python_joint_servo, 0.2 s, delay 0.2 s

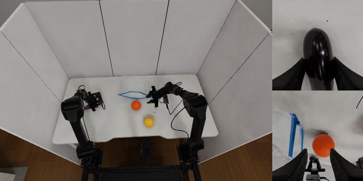R joints 15 112 -71 48 45 65, 374 -85 106, 12 59 -80, -98 -6 -19, 43. L joints 11 117 -67 -23 34 102, 399 334 33, 23 -19 -96, -94 -31 -16, 48. Camera -197 43 1056, 57 -3 -82, -5 -100 1
right.servo_j([0.261, 1.952, -1.231, 0.830, 0.783, 1.132])
right.gripper.move(0.043)
left.servo_j([0.186, 2.040, -1.169, -0.393, 0.588, 1.786])
left.gripper.move(0.048)

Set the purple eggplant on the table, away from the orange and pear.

right.servo_j([0.281, 1.944, -1.210, 0.802, 0.760, 1.216])
right.gripper.move(0.044)
left.servo_j([0.200, 2.067, -1.160, -0.430, 0.553, 1.837])
left.gripper.move(0.071)
